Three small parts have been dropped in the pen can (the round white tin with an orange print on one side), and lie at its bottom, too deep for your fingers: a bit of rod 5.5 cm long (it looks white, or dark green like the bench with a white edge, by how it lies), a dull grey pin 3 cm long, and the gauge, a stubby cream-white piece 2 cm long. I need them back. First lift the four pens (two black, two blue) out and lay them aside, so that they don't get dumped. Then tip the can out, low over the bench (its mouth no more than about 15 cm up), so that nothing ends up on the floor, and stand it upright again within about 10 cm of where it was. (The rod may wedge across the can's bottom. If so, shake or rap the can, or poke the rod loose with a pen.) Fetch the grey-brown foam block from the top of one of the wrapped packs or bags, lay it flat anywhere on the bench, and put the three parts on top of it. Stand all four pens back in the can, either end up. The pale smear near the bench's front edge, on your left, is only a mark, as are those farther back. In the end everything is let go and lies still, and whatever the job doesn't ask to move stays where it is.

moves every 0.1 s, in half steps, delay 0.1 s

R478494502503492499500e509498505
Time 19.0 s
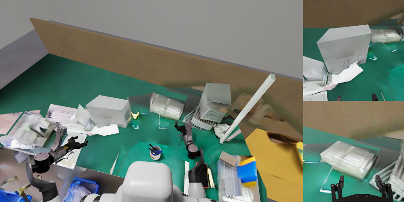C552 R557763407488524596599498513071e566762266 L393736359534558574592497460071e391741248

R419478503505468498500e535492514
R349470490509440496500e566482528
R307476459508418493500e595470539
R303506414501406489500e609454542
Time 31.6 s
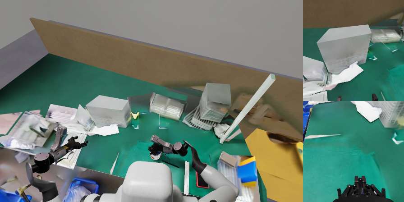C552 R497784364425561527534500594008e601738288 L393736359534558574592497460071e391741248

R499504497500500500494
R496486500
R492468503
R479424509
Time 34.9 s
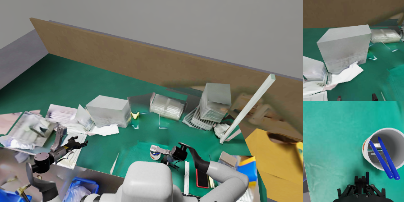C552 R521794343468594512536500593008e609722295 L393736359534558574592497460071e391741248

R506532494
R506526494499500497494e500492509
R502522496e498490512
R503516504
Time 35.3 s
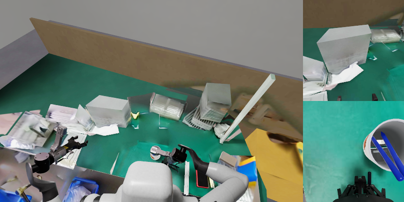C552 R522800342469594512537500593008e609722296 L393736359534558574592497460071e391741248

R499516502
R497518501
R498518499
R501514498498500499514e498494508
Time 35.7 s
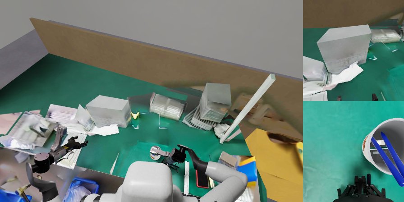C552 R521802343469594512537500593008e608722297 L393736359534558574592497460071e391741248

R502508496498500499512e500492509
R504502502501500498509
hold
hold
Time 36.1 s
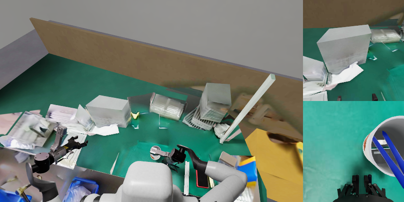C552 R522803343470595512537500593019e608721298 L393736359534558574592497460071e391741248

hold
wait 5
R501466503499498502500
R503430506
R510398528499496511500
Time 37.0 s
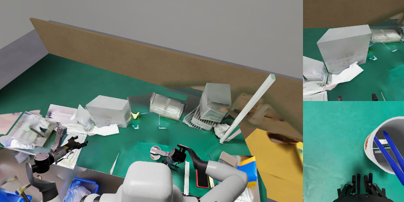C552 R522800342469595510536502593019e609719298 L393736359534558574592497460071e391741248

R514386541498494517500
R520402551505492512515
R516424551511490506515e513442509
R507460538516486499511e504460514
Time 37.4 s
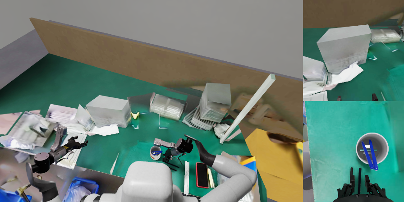C552 R524780348461592508531505595027e613709298 L393736359534558574592497460071e391741248

R502484530519486494500
R496498516515486492500
R493500510511490497500
R492500507506490501500
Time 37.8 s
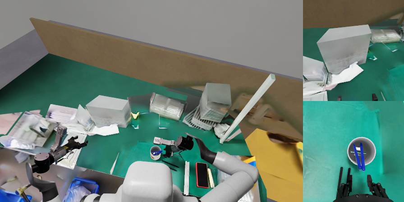C552 R524777354462591515522493597033e613704300 L393736359534558574592497460071e391741248

R493502510504488505500
R493504512502486505500
R495504509501490503500
R497502505
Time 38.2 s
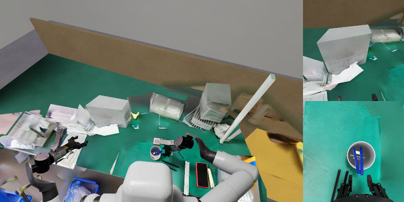C552 R522777356458590514514491599033e613704301 L393736359534558574592497460071e391741248

hold
hold
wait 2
R499506502
R496512503
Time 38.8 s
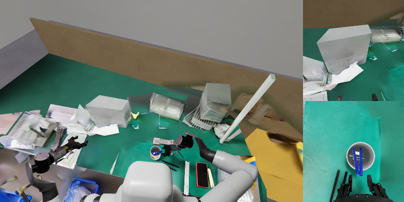C552 R522777356458590514513490599033e613704301 L393736359534558574592497460071e391741248

R489524503
R485536503
R486534501
R488526501
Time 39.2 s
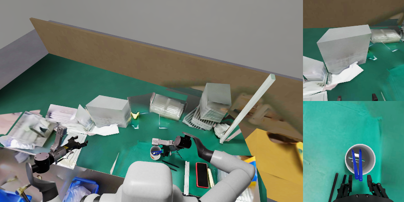C552 R520782357458590514513490599033e611706303 L393736359534558574592497460071e391741248

R493516501
R496512500
R500506500500500500467
R500504500500500500467
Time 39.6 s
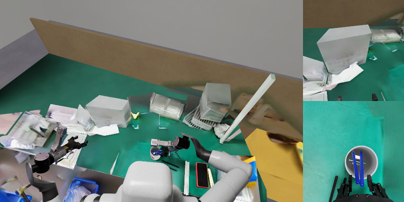C552 R519785358458590514513490599028e610707304 L393736359534558574592497460071e391741248

R500502500500500500479
R500502500500500500486
R501502498500500500486
R501502498500500500486
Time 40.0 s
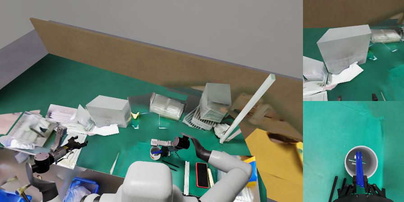C552 R518785358458590514513490599016e610707304 L393736359534558574592497460071e391741248

R505484498
R511466497
R522424496
R529392497
R526396502
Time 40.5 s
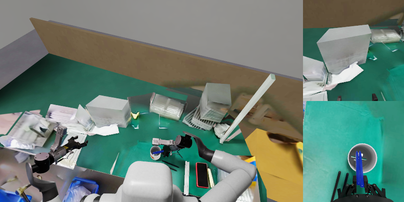C552 R522773356458590512512492599016e613703302 L393736359534558574592497460071e391741248

R521416502
R511454501
R504482505
hold
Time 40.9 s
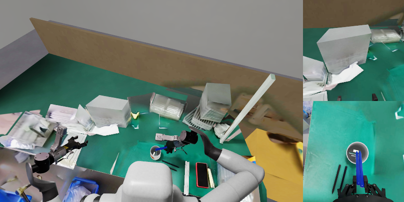C552 R525763356458590514512490599016e615698299 L393736359534558574592497460071e391741248

hold
R491502491499500506490
R483508482500498513490
R471522469501498523490
R463530458500498530490
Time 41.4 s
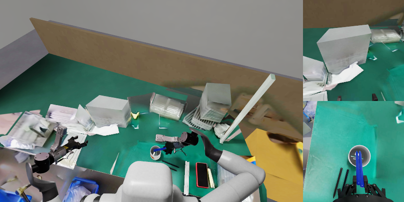C552 R522764354452586514512490599016e617699296 L393736359534558574592497460071e391741248

R467544455499506531490
R472548463501514532490
R477558463500518530490
R477566458498518529490
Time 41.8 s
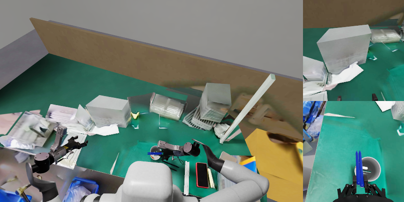C552 R515771348434573520519490598016e620704288 L393736359534558574592497460071e391741248

R475570457496516525490
R477574458495514522490
R480562469497510519490
R481562467496508516490
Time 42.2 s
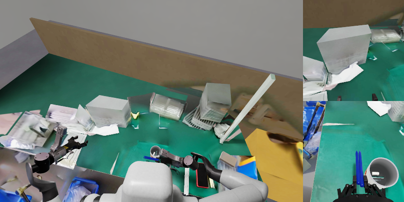C552 R510783342425560528531495595016e620710283 L393736359534558574592497460071e391741248

R482558475498508512490
R483556473496506512490
R487540482498504508490
R495534488
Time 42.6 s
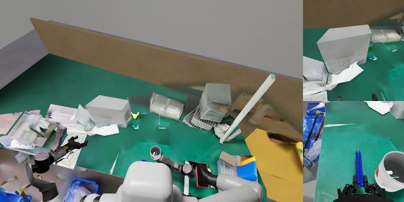C552 R506793338421553531536499593015e618716283 L393736359534558574592497460071e391741248

R497530494499502502490
R500526496
R500522496
R499516497
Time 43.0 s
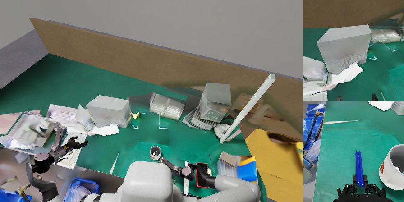C552 R506798336420552532537500593015e616719284 L393736359534558574592497460071e391741248

R499514497
R504516497
R505518496
R505520496
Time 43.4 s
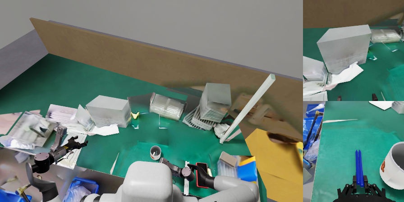C552 R506800336420551532537499593015e616720284 L393736359534558574592497460071e391741248

R505514496498500499514
R502508496498500499512
R502504496498500499510
R502504496
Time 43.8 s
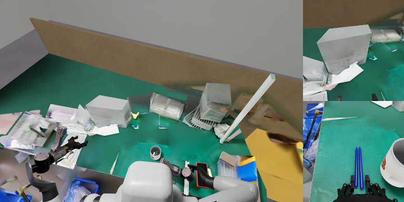C552 R506802336420552532537500593025e615720284 L393736359534558574592497460071e391741248

Re500506491
hold
hold
hold
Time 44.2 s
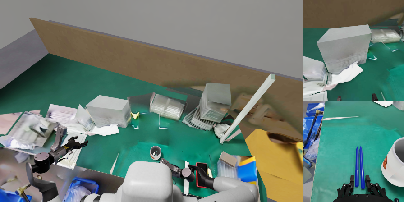C552 R506802336420552531537500593026e616721283 L393736359534558574592497460071e391741248

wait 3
R498470504
R499440506503498499500
R494410528513490493500
R494402546521484486500
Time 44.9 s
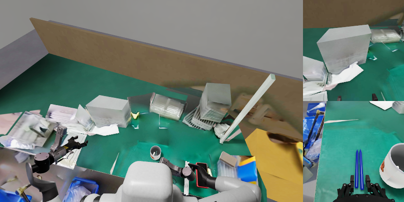C552 R507796336421553530535499594026e617718283 L393736359534558574592497460071e391741248

R490414549522484489500
R493436539517488493500
R496468520540472485500
R498486508565454476500
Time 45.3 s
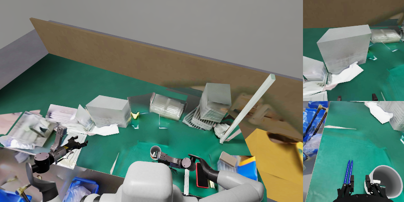C552 R506782344422556529522481596026e618713285 L393736359534558574592497460071e391741248

R497496496570448474500
R497498496570448474500
R498498499571448472500
R498498499573448473500
